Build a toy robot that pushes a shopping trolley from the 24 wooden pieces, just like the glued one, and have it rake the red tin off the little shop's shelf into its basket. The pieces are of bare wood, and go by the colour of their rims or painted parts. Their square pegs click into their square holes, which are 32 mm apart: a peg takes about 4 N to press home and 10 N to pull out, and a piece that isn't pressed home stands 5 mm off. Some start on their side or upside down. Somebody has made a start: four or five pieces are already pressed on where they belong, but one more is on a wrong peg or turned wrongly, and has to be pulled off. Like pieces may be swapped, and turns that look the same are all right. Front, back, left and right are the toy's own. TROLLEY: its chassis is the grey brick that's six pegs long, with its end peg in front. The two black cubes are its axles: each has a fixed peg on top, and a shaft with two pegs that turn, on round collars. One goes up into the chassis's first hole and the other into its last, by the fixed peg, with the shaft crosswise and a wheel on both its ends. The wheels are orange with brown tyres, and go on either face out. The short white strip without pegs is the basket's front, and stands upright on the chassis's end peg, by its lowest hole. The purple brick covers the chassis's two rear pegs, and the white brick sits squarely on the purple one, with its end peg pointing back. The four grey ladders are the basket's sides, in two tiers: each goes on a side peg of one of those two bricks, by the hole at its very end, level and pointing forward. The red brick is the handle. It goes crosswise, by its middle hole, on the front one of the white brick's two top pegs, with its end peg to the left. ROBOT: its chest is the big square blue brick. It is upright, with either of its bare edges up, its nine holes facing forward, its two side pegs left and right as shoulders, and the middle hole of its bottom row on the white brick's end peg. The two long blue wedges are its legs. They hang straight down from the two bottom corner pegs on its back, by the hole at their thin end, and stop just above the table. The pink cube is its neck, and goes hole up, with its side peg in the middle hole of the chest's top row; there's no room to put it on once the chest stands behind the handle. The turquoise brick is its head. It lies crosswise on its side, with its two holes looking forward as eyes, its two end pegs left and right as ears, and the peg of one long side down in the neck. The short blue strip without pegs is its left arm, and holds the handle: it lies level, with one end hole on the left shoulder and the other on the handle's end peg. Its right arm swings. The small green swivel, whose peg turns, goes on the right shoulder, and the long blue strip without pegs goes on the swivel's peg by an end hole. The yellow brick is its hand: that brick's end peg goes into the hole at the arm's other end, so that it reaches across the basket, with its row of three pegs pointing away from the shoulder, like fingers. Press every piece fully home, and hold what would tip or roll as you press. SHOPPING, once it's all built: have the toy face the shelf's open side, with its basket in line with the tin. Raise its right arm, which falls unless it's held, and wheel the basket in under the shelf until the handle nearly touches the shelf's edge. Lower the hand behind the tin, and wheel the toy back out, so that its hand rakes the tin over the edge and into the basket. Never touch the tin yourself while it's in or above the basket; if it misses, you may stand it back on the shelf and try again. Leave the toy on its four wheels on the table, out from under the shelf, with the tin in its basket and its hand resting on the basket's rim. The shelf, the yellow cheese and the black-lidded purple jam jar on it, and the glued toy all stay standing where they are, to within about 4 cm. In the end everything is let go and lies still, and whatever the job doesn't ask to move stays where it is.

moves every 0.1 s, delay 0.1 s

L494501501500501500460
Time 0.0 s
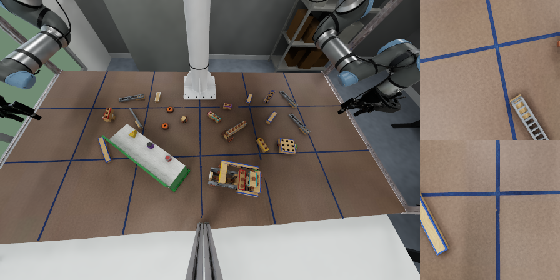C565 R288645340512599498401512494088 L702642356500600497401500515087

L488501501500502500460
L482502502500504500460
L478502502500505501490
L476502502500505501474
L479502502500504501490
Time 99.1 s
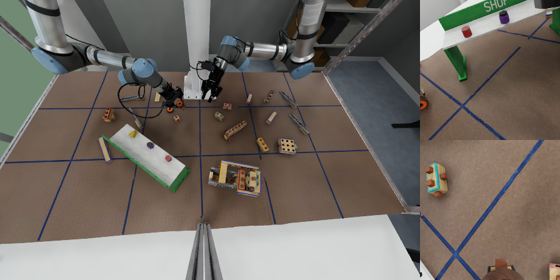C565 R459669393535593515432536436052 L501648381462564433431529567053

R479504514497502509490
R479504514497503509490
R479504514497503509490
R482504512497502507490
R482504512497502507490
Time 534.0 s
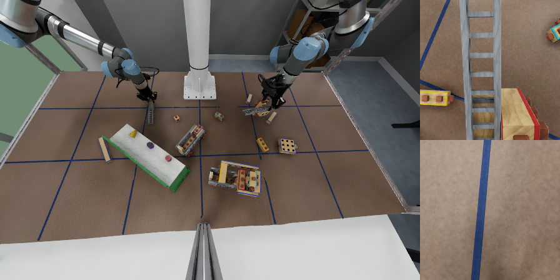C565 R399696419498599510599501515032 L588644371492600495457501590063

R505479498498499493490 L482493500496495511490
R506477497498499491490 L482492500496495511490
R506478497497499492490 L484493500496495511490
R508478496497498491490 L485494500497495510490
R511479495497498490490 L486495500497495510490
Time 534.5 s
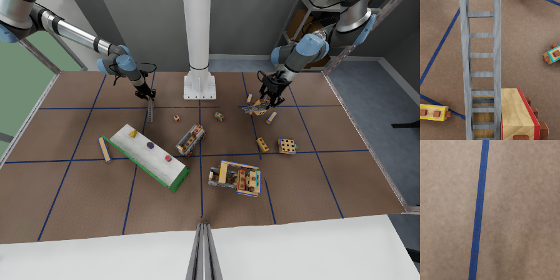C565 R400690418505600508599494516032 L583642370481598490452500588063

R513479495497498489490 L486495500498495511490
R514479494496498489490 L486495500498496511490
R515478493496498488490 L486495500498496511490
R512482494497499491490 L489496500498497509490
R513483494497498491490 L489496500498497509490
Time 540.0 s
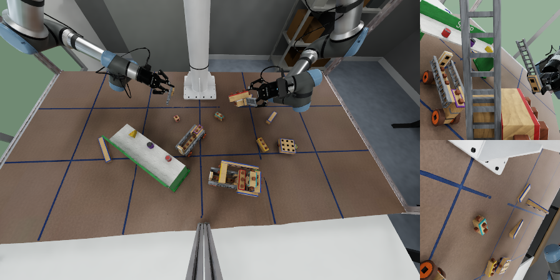C565 R455640395589546491544423546032 L550627369408538496471436571063

R518485492498499492490 L490496501504503506490
R519485491498499492490 L490496501504503507490
R519484491498499492490 L489496501504504507490
R520484491497498492490 L489496501505504507490
R517486493498499493490 L491496501504503506490
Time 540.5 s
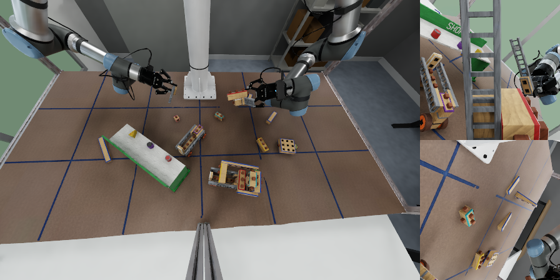C565 R461636392592538491537420548032 L547625369405532501478432569063

R517486493498499494490 L491496501504503505490
R517486493498499494490 L490496501504504505490
R517486492498499493490 L489496501504504505490
R518485492498499493490 L488495501505505506490
R519485492498498493490 L488495501505505506490
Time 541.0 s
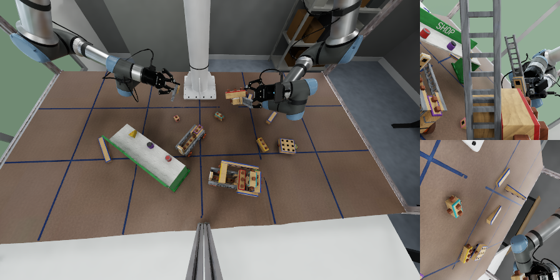C565 R466632390595532492531419550032 L544624369404526505484428567063

R519484492497498493490 L488495501505505506490
R519484491497498493490 L488495501505505506490
R516486492498499493490 L489496501504504505490
R516486492498499494490 L489496501504504504490
R517486493498499494490 L488495501503504504490
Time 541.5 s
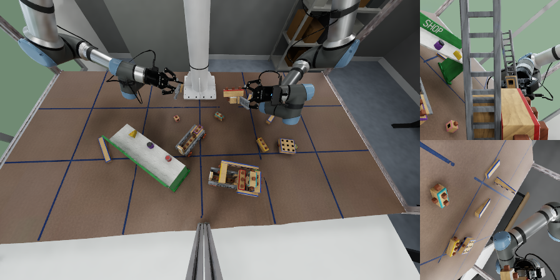C565 R471627388597525493525419552032 L541622369403520511492424564063

R517485492498499494490 L488495501503504504490
R518485492498499493490 L487494500504504504490
R519484492498499493490 L486494500504504504490
R519484492498499493490 L486494500504504504490
R519484492498499493490 L486494501504504504490
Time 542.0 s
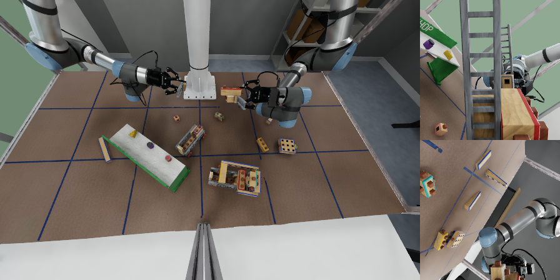C565 R476623386598518493519418554032 L537620369402515515497421561063

R516486493498499494490 L488496501503504504490
R516486493498499494490 L491497501502503503490
R516486492498499495490 L495499501501502502490
R517485492498499495490 L497499501
R517485492498499495490
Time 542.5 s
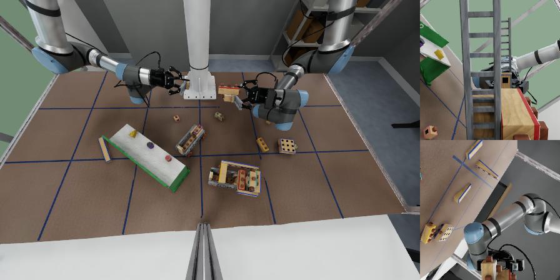C565 R481619384599512494513418556032 L535619369402512518502420559063

R516485492499499495490
R515486493499499495490
R514487494499499495490
R513488494499499496490
R512489495499499496490
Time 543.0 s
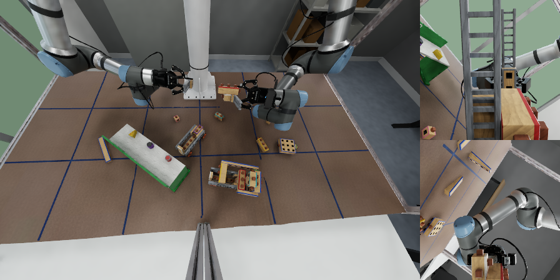C565 R486615382600507495509418557032 L534619369402511519502420559063

R509491495499500497490
R508492496
R507493496499500498490
R507493496
R507493496499500498490
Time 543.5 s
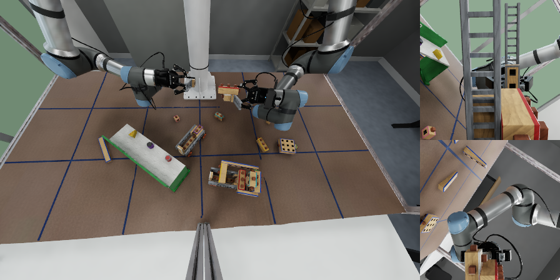C565 R488613381600504495506419558032 L534619369402511519502420559063

R507493496
R506494497
R505494497499500498490
R505495497
R504495497
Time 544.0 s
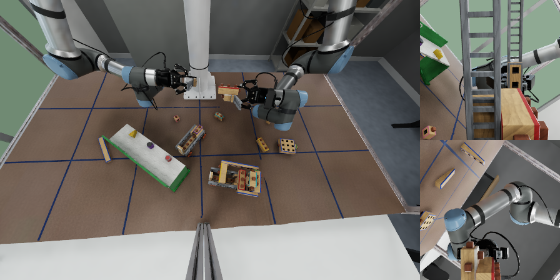C565 R490611380600503495505419559032 L534619369402511519502420559063

R504495497
R504496498
R504496498500500499490
R504496498
R503496498
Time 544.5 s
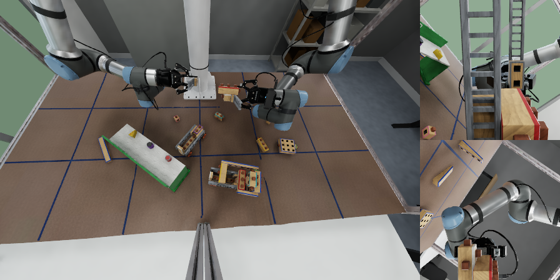C565 R491610379600502495504419559032 L534619369402511519502420559063

R503496498500500499490
R503496498
R503497497499499499490
R503496497
R503496498
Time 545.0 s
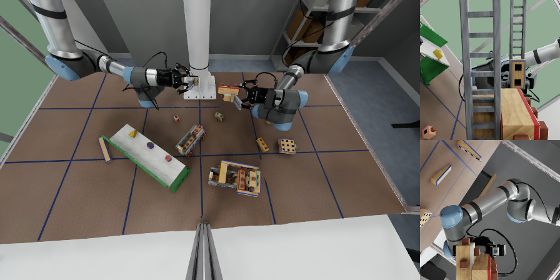C565 R492610379600501496503419559032 L534619369402511519502420559063

R503497498
R502497499
R502498499
hold
hold
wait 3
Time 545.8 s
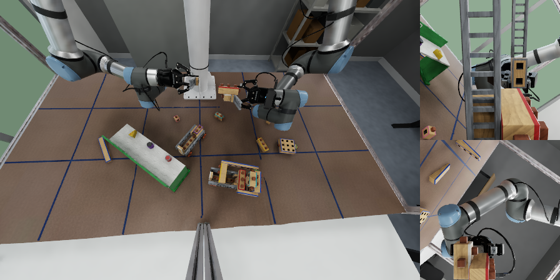C565 R493609378600501496503420559032 L534619369402511519502420559063

hold
R504504498
R509507497
R513511496
R516512495500501499490
R514511496
R515512496
R515513496
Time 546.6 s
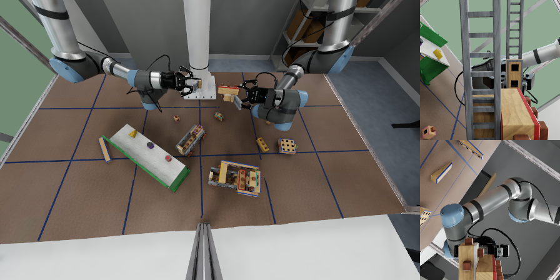C565 R497612377600500495503420559032 L534619369402511519502420559063

R516514495501500500490
R517515495
R517516495
R518516495
R515514496501501501490
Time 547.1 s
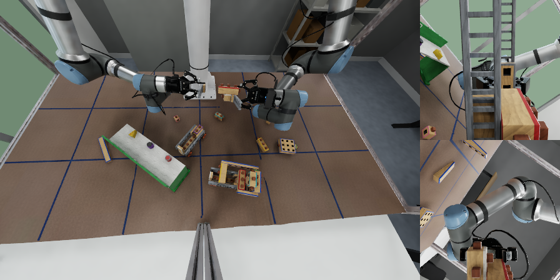C565 R501616375600501495503419559032 L534619369402511519502420559063

R516513496
R517512496
R518513496
R519512496
R518512496
